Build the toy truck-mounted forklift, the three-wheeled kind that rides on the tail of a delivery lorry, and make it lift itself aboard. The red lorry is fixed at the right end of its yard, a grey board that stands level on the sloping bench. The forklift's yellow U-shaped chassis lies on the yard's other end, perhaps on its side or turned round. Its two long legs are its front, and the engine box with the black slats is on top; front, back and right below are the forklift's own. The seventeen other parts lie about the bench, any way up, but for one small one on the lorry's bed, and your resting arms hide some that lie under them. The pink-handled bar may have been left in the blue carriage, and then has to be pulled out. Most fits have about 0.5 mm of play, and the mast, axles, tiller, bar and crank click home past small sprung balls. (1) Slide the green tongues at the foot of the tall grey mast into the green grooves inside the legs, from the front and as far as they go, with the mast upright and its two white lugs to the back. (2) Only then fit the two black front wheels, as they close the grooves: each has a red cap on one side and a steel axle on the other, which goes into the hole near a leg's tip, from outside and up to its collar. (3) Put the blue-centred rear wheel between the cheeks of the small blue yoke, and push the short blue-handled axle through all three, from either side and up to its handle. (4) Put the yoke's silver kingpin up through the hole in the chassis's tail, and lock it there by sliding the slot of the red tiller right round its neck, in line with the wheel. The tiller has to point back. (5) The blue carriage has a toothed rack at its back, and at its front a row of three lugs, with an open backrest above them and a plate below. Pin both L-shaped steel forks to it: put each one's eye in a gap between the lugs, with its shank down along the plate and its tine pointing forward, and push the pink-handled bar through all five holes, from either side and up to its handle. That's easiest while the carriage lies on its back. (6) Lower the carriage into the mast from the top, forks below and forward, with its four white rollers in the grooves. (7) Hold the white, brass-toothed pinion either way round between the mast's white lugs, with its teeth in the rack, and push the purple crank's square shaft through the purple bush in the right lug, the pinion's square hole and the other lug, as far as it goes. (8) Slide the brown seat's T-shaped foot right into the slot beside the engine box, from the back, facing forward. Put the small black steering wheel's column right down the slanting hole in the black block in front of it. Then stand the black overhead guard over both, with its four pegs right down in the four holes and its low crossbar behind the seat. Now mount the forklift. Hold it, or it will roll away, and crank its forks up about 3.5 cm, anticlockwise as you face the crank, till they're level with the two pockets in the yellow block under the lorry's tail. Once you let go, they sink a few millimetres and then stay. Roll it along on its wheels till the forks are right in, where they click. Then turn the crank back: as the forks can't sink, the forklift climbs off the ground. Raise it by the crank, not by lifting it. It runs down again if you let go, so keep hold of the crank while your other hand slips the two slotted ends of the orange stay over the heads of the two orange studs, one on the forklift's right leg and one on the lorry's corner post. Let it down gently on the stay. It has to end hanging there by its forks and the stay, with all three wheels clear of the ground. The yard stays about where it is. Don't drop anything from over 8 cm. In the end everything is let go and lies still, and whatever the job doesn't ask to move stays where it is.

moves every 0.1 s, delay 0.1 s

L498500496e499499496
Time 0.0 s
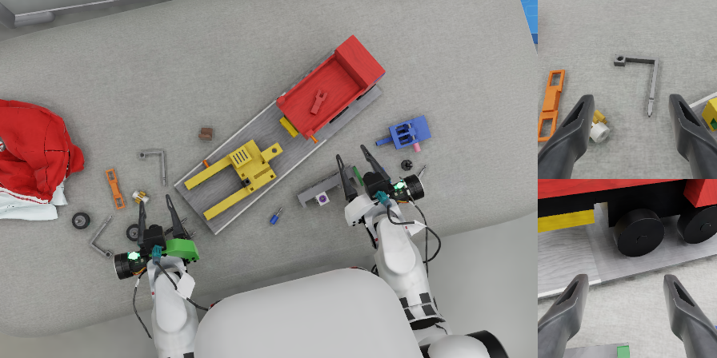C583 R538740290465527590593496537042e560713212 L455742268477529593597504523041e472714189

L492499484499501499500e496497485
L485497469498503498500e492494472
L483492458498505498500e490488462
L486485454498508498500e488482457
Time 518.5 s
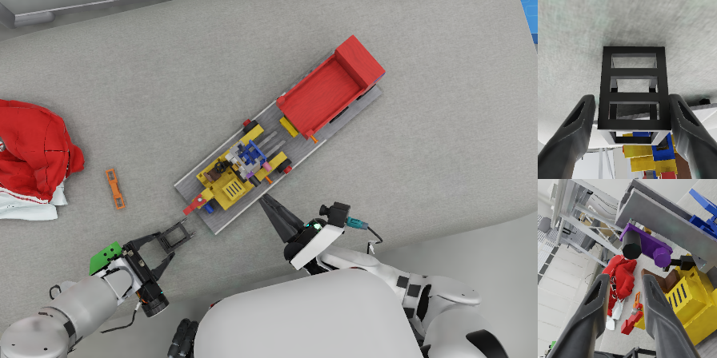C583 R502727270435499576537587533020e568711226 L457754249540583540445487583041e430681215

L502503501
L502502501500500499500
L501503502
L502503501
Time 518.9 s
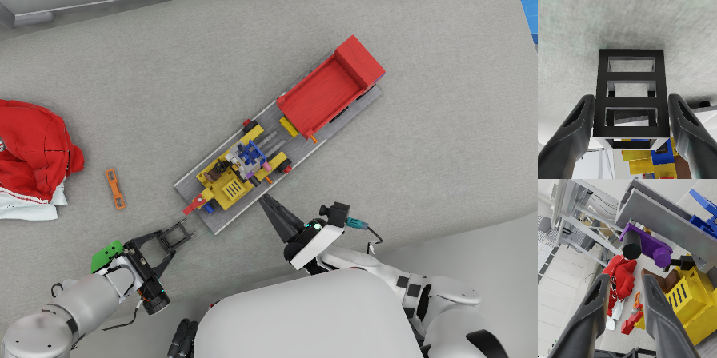C583 R502727270435499576537587533020e568711226 L457755250540582540445487583041e431682216

L502502500
L501502500e502499506
L501502501e503500506
L501502503
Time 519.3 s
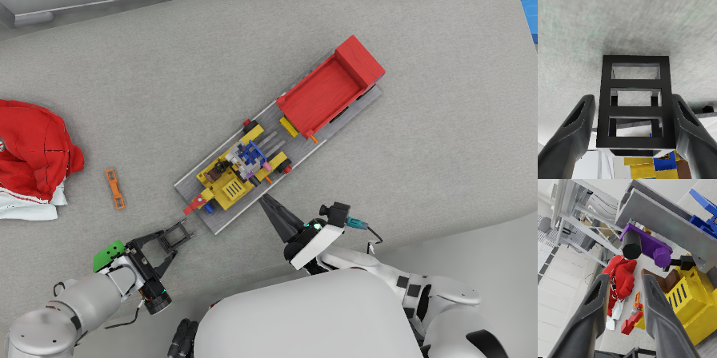C583 R502727270435499576537587533020e568711226 L458756250541582540445487583041e432682217

L501501502
L502502500
L502502501
L501502501
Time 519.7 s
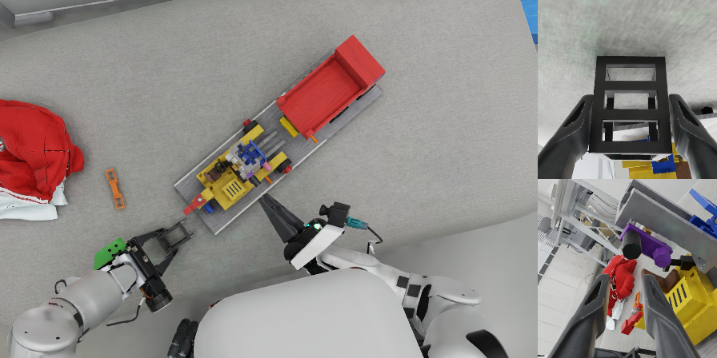C583 R502727270435499576537587533020e568711226 L458756251541582540445487583041e432682218

hold
hold
hold
hold
L501501499500500500460
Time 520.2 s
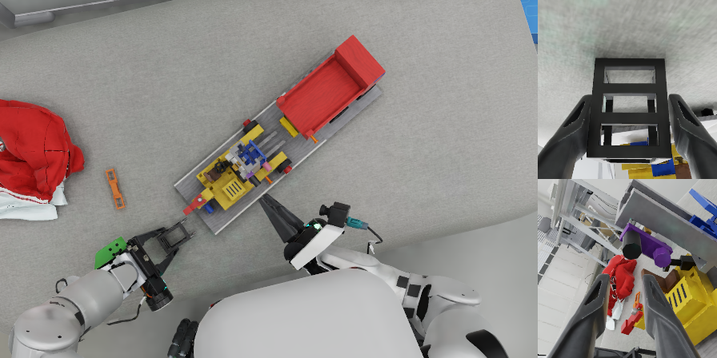C583 R502727270435499576537587533020e568711226 L458757251541582540445487583041e432683218

L501500500500500500460
L500500500500500500468
L500500500500500500468
L500500500500500500468
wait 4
L500494500
L500488500
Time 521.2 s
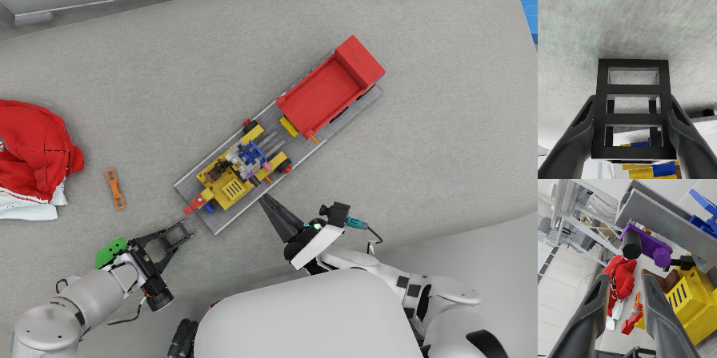C583 R502727270435499576537587533020e568711226 L458756251541582540445487583034e432682218

L498479501
L498474501
L498477501
L498481501
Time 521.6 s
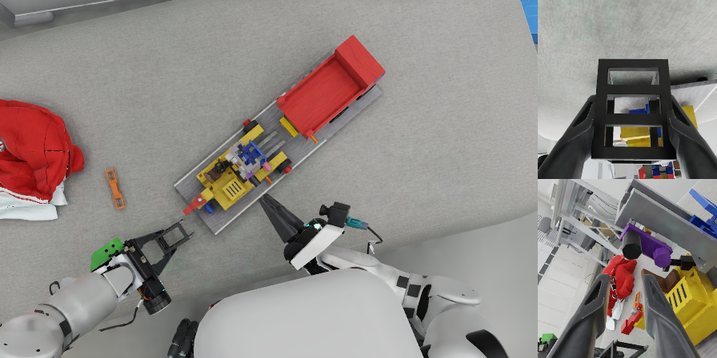C583 R502727270435499576537587533020e568711226 L458748251541582540445488583034e429677216

L499489501
L499496501
hold
hold
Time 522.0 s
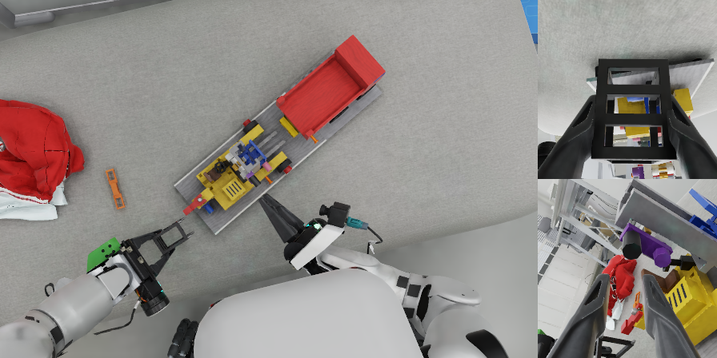C583 R502727270435499576537587533020e568711226 L458744251541582540445487583034e428674214

hold
L498499501500499500490e500499499
L497498502500496499490e499499499
L495496504499492499490e499498498
L493495506498489498490e498497498
L491493508498486497490e498496497
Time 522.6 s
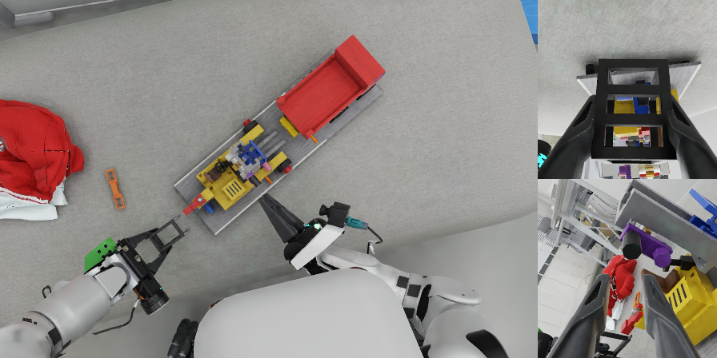C583 R502727270435499576537587533020e568711226 L457743252538582542437490577034e427673213

L489491509497483496490e498495496
L489489509496481495490e497494495
L488488509496480494490e497494495
L488488508495478493490e497493495
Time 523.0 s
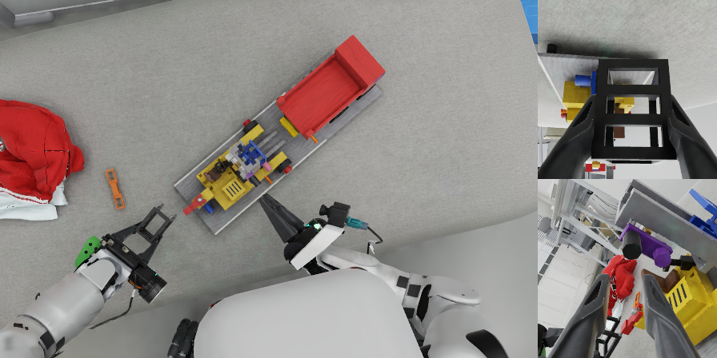C583 R502727270435499576537587533020e568711226 L452739255532582547417500556034e426671211

L488487507495477491490e497493494
L489485507495477490490e497493493
L490485506494477489490e497493493
L493484505494478487490e498494493
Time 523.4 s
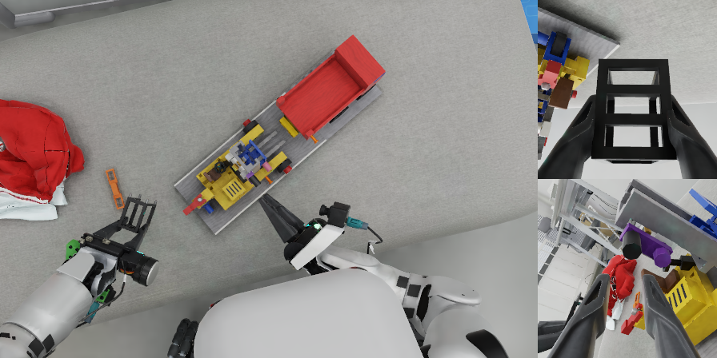C583 R502727270435499576537587533020e568711226 L447733258528582549405518524034e425668209

L494484504494479487490e498494492
L496483503494480486490e498494492
L498482503494481485490e498494492
L499482503495482484490e498495492
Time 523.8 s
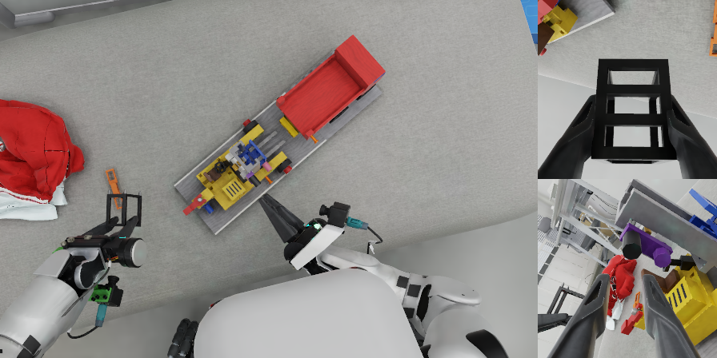C583 R502727270435499576537587533020e568711226 L446726259530581550408539492034e424666206

L501483503495484484490e499495493
L502483502496486485490e499496493
L502483502497488486490e499496493
L502485502497489487490e499497494
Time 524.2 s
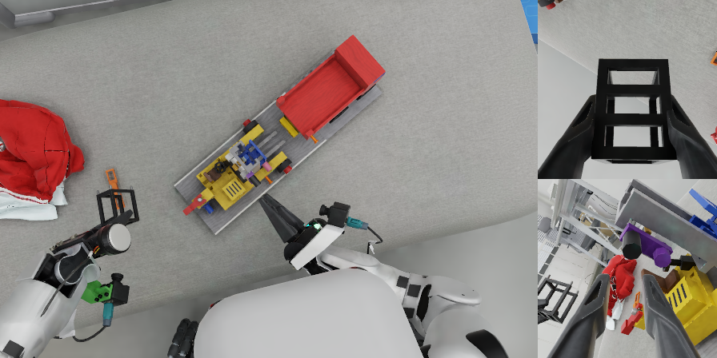C583 R502727270435499576537587533020e568711226 L447720260537577551422556472034e424664203

L503487502497491489490e500498496
L502489502498494491490e500498496
L501491502499496493490e500498497
L500494501500497496490e500499498
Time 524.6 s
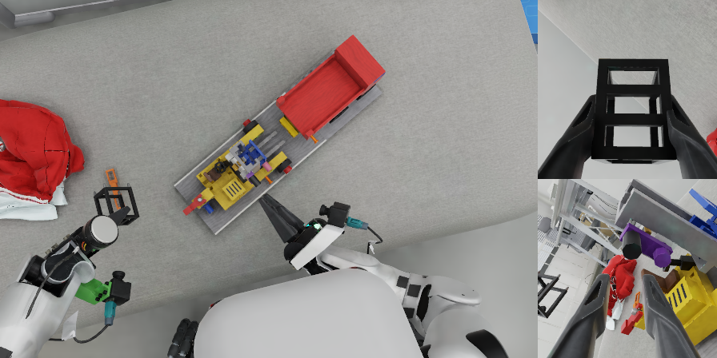C583 R502727270435499576537587533020e568711226 L448715260543573553435566461034e424663201

L500498500e500500499
hold
hold
hold
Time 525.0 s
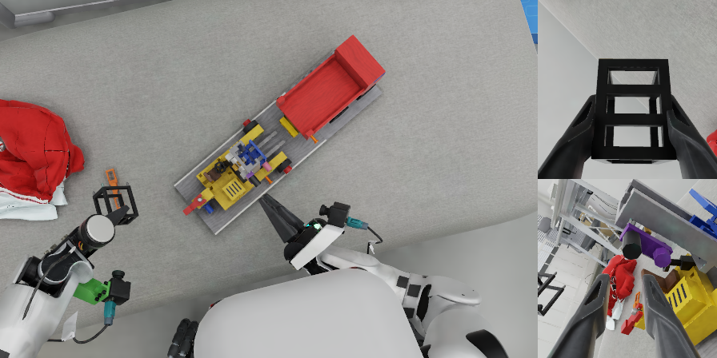C583 R502727270435499576537587533020e568711226 L448714261543572554437567460034e424663201

hold
L500500501e500500501
L502500502499498498490e500501502
L504500504499497495490e500501504
L506500506498496493490e501502507
L508500508497494492490e501502509
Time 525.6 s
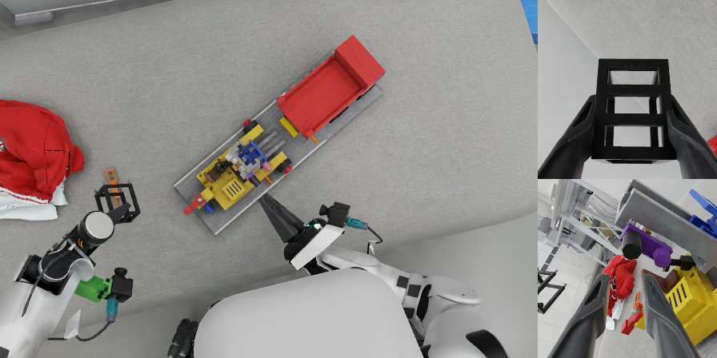C583 R502727270435499576537587533020e568711226 L449714262546570554444570456034e424664202

L510500510496493490490e501503510
L511501511495492488490e502504511
L512501512495490487490e502505512
L513502513494489486490e503506513
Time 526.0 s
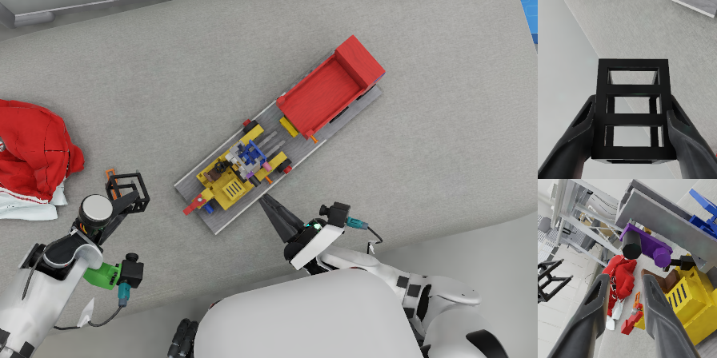C583 R502727270435499576537587533020e568711226 L453714266550566556461575447034e424665206

L514503513493489484490e504507514
L515503513492488484490e504507514
L516503514491487484490e505508514
L516505513489487483490e506509514
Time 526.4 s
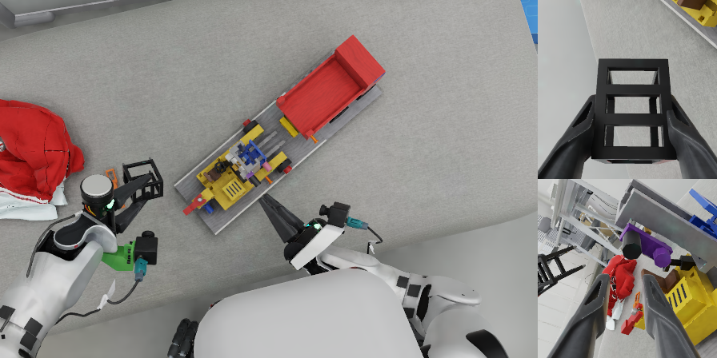C583 R502727270435499576537587533020e568711226 L459715272554560559490574434034e426667212

L517506512488487482490e506510514
L517507511488487483490e507510514
L517508510487488483490e507511513
L518508509487488483490e508511512
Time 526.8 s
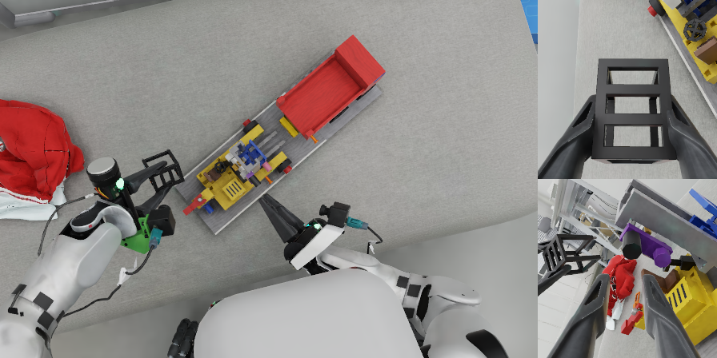C583 R502727270435499576537587533020e568711226 L466717277557556560523560423034e429671217

L518508507486489484490e508511511
L517508506486490485490e508511510
L517508505486490485490e508510509
L517508504487491486490e508510508
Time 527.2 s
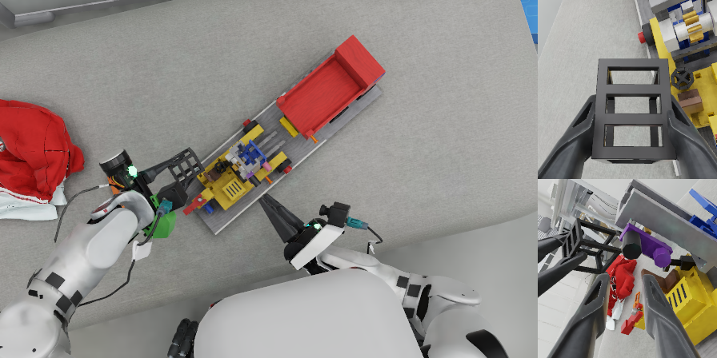C583 R502727270435499576537587533020e568711226 L473720280560554559548534419034e432676221

L516507503488493488490e508509507
L514506502489494489490e507508506
L512505501490495490490e506506505
L510505500492496492490e505505504
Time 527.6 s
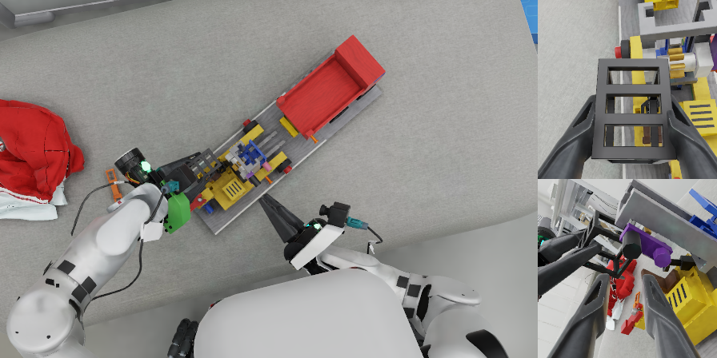C583 R502727270435499576537587533020e568711226 L479723281563553556561510422034e435679224

L508503500495497495490e504504502
L505502500497498497490e502503501
L502501500e501501501
hold
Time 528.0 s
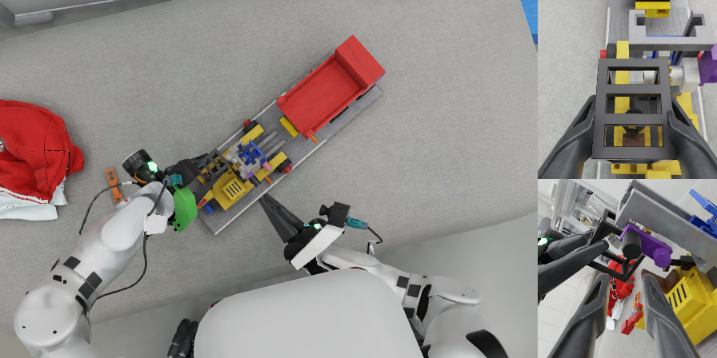C583 R502727270435499576537587533020e568711226 L481724281565552555565500424034e436681225

hold
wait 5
L498502498501500499490
L497505496502501498490
L496506496
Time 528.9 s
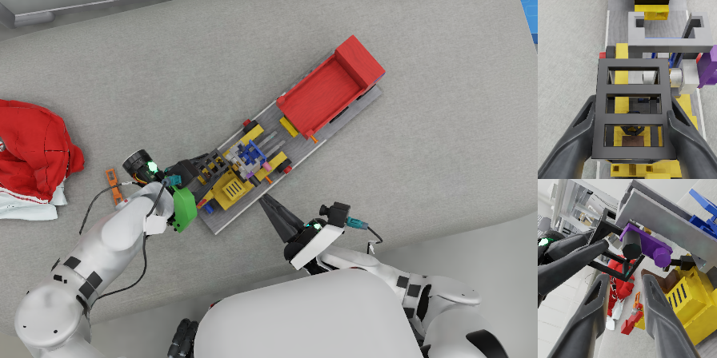C583 R502727270435499576537587533020e568711226 L481724281566551556564500423034e436681225

L498506498
L499508499
L500509499
L500508499
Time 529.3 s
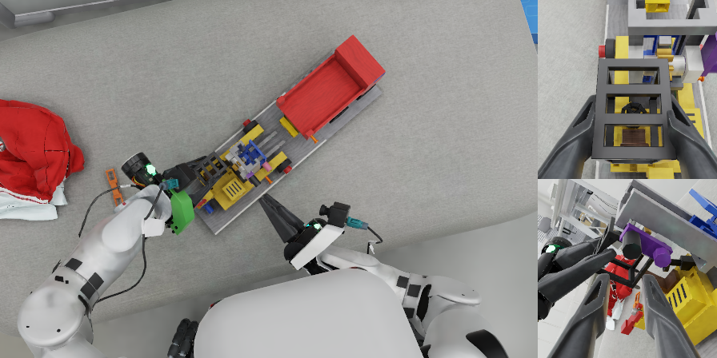C583 R502727270435499576537587533020e568711226 L481727281566550556564500423034e436682225

L500507499
L500507499
L500506499
L501506499
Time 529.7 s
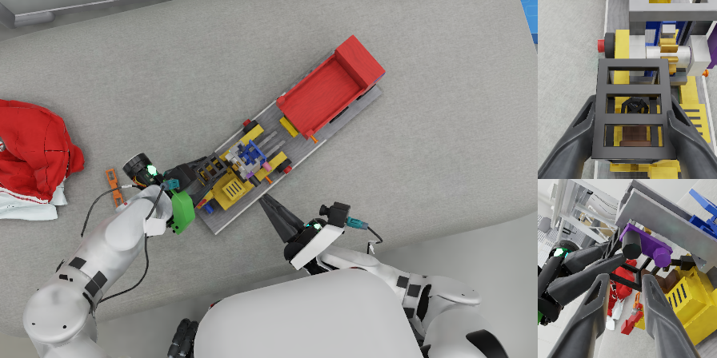C583 R502727270435499576537587533020e568711226 L480729281566550556564500423034e437684225

L501505499
L500505498
L500505499
L500505499
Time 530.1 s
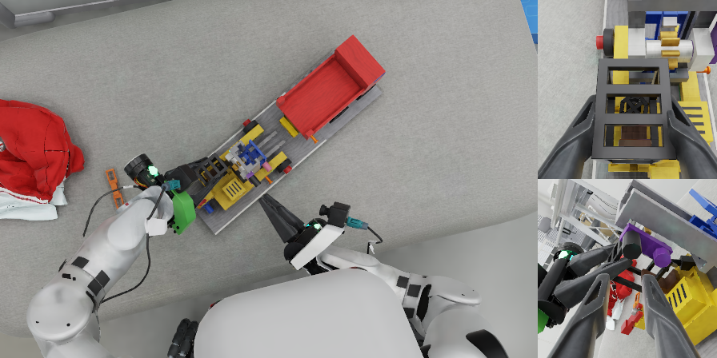C583 R502727270435499576537587533020e568711226 L481731281566550556564500423034e438685225

L500504499
L500504499
L500504499
L500505498
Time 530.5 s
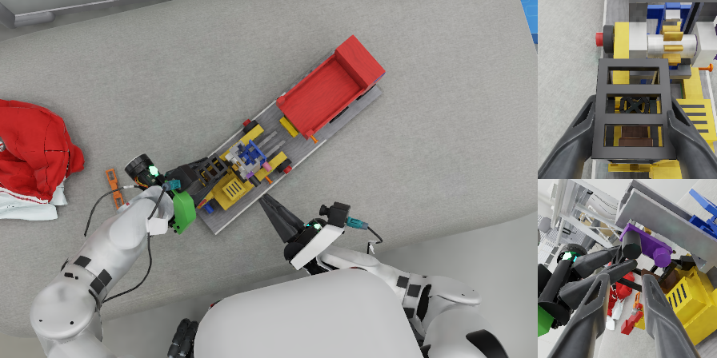C583 R502727270435499576537587533020e568711226 L480732281566550556564500423034e439685226

L500505498
L501504499
L501504499
L500504499
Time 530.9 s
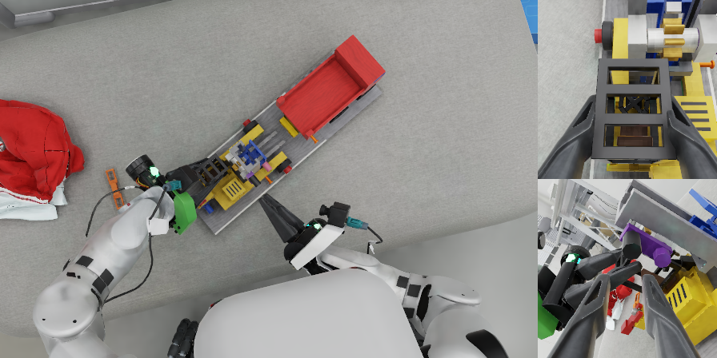C583 R502727270435499576537587533020e568711226 L481733281566550556564500423034e439686226

L500503499
L500502499
hold
hold
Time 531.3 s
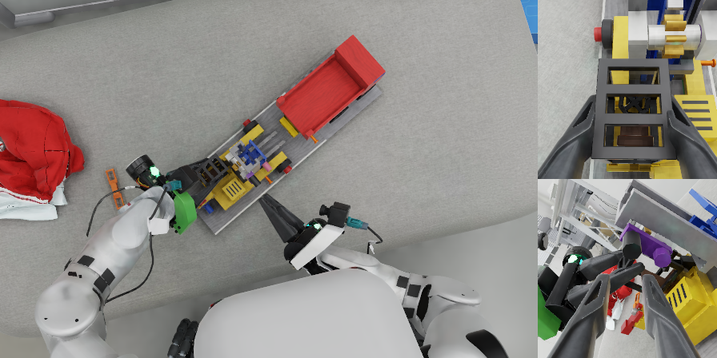C583 R502727270435499576537587533020e568711226 L481734280566550556564500423034e440686226

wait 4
L500501500500500499490
L500502500
L500503500
L500503500
L500502500
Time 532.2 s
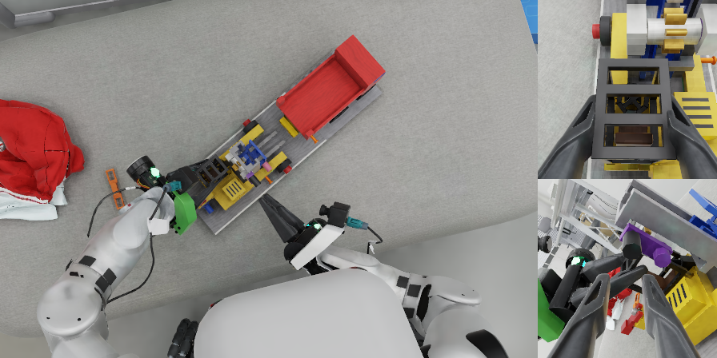C583 R502727270435499576537587533020e568711226 L481735280567550556564500423034e440687226

L500502500
L500503500
L500503500
L500502500
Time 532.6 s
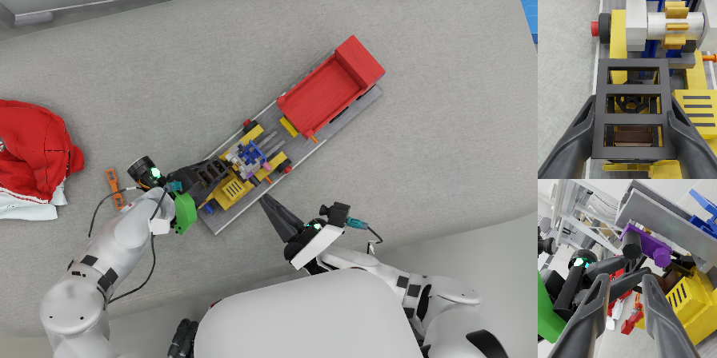C583 R502727270435499576537587533020e568711226 L481736280567550555564500423034e441688226

L500502500
L500502500
L500502500
L500502500
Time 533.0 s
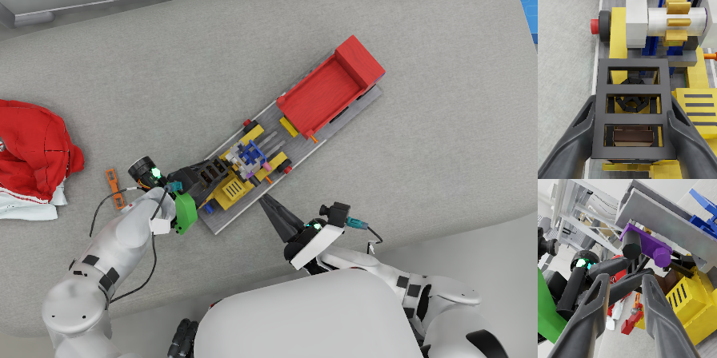C583 R502727270435499576537587533020e568711226 L481737280567549556564500423034e441688226

L500503500
L499503499
L500500500
L500500500500500500490
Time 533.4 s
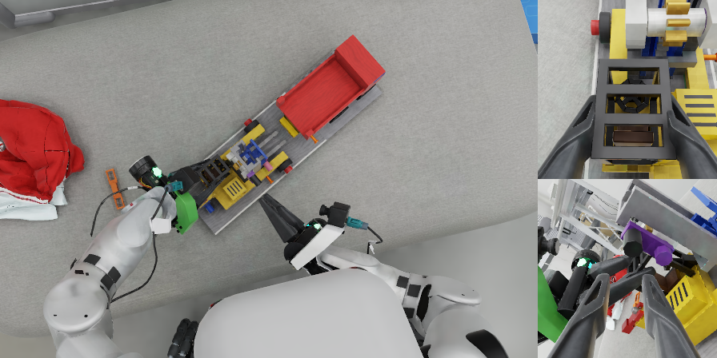C583 R502727270435499576537587533020e568711226 L481737281567549556564500423034e441688226

hold
hold
hold
hold
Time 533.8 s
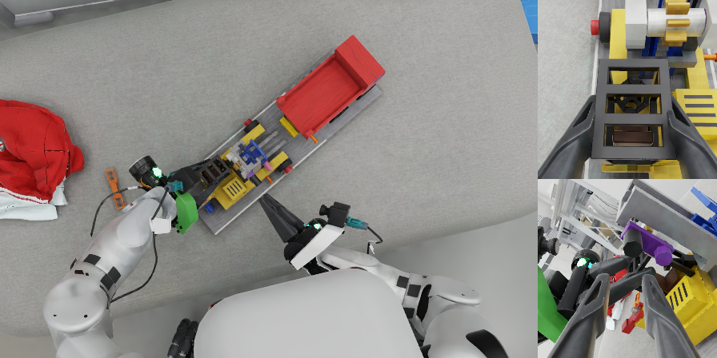C583 R502727270435499576537587533020e568711226 L481737281567549556564500423034e441688226

L500500500500500500514
L500500500500500500509
L500500500500500500507
hold
hold
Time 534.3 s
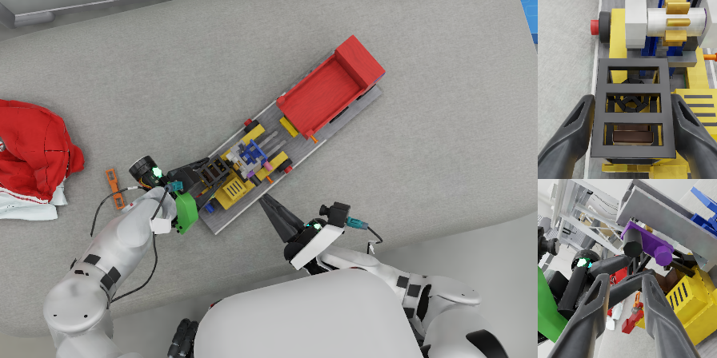C583 R502727270435499576537587533020e568711226 L481737281567549556564500423041e441688226

hold
L498497499
L496494497
L492488496
L490484494
L493489497
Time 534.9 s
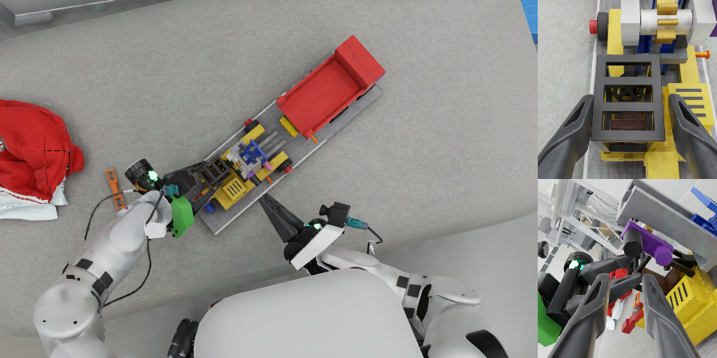C583 R502727270435499576537587533020e568711226 L479733278568549555563499423041e438686224

L497496501
L499498502
L499498502
L500498501
L500498501
hold
